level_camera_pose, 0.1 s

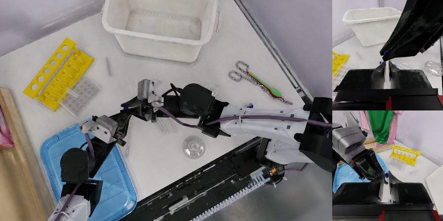R -116 557 129, -100 0 4, 4 0 100, 11. L -118 604 124, 50 8 86, 87 -2 -50, 10. Camera 741, -1 98 21, 100 1 0
R471639282400500504504500600011 L471651281550508586587498450010

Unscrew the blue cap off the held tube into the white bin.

R472642281403502476476501597000 L471654280572510569569499428000
